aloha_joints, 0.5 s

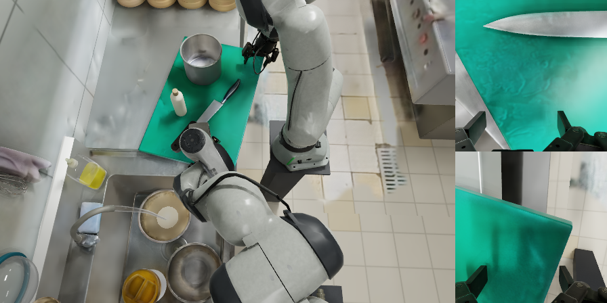R joints -25 23 -48 -144 62 140 -41, 144 -704 28, 29 11 -95, -95 -5 -29, 88. L joints -46 33 -13 -115 -5 157 -15, 326 -253 49, -3 -23 -97, -60 -78 20, 88. Camera 232 110 1079, 1 -35 -94, -100 -4 0
[-0.796, 0.576, -0.231, -2.008, -0.079, 2.737, -0.266, 1.00, -0.444, 0.396, -0.834, -2.522, 1.083, 2.442, -0.714, 1.00]

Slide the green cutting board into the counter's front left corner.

[-0.809, 0.625, -0.214, -1.995, -0.072, 2.767, -0.273, 1.00, -0.455, 0.412, -0.819, -2.516, 1.115, 2.441, -0.738, 1.00]
